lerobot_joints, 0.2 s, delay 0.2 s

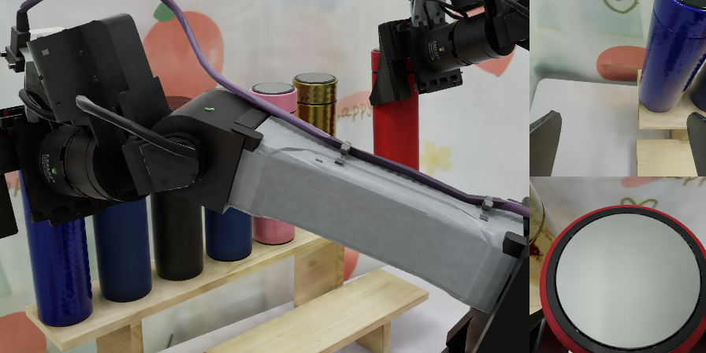R joints 10 73 89 -39 9 3, 368 -189 374, 93 1 -38, 1 -100 2, 64. L joints 36 58 75 -34 30 9, 291 346 371, 96 8 -26, 8 -100 0, 84. Camera -326 531 631, 76 -54 -36, -58 -81 0
{"right_j1.pos": 10.1, "right_j2.pos": 72.5, "right_j3.pos": 89.2, "right_j4.pos": -39.0, "right_j5.pos": 9.1, "right_j6.pos": 2.9, "right_grip.pos": 74, "left_j1.pos": 36.4, "left_j2.pos": 58.5, "left_j3.pos": 74.9, "left_j4.pos": -33.9, "left_j5.pos": 30.4, "left_j6.pos": 9.0, "left_grip.pos": 96}

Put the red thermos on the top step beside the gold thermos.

{"right_j1.pos": 5.3, "right_j2.pos": 75.0, "right_j3.pos": 84.2, "right_j4.pos": -23.9, "right_j5.pos": -0.3, "right_j6.pos": -0.4, "right_grip.pos": 27, "left_j1.pos": 36.4, "left_j2.pos": 58.5, "left_j3.pos": 74.9, "left_j4.pos": -33.9, "left_j5.pos": 30.4, "left_j6.pos": 9.0, "left_grip.pos": 96}
